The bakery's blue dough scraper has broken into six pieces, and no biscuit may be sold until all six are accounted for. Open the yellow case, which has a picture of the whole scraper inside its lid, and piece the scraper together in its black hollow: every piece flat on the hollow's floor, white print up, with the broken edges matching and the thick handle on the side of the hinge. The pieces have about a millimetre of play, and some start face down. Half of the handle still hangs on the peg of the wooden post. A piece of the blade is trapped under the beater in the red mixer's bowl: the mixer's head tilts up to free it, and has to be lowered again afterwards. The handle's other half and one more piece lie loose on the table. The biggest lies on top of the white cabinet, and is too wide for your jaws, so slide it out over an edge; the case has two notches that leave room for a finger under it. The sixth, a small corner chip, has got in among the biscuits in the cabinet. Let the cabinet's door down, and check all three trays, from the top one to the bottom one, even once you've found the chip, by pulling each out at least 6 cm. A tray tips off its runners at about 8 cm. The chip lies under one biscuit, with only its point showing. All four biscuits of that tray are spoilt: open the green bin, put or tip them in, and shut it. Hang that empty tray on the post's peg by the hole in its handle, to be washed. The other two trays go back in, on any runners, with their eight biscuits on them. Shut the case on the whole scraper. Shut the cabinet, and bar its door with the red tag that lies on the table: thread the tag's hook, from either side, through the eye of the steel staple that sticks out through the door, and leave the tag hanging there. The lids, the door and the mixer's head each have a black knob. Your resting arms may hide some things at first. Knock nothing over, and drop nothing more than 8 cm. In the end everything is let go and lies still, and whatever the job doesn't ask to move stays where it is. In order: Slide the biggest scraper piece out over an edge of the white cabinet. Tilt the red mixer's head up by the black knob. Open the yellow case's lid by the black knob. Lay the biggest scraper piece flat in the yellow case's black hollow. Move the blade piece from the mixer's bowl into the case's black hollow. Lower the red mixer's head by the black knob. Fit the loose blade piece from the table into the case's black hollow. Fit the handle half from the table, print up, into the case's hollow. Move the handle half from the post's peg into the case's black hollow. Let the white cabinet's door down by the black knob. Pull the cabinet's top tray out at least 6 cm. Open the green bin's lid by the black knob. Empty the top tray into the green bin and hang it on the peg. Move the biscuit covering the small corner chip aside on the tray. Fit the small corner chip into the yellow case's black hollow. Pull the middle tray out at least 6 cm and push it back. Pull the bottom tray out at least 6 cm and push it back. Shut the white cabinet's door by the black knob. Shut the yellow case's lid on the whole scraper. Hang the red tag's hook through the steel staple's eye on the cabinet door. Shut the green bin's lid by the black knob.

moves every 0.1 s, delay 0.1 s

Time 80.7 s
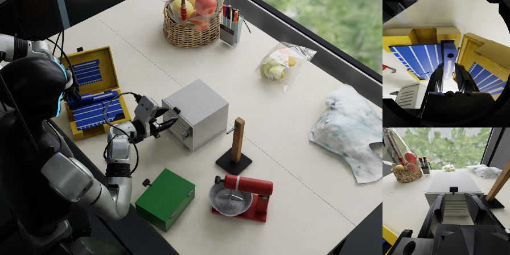C549 R490765492576518562563498422038e456771421 L418784522522594525467483593020e372717503

hold
hold
hold
hold
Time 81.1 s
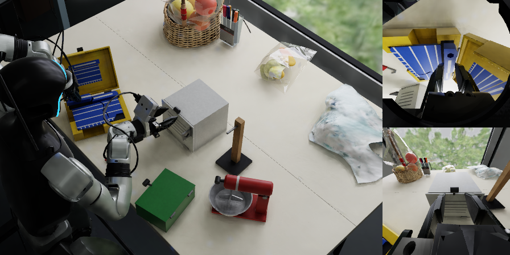C549 R490765492576518562563499422038e456771422 L418784522522594525467483593020e372717503

R508501507 L500505499
R515502513 L501510499
R515505510 L501508499
R509506503 L502504500
R504504500 L503501501
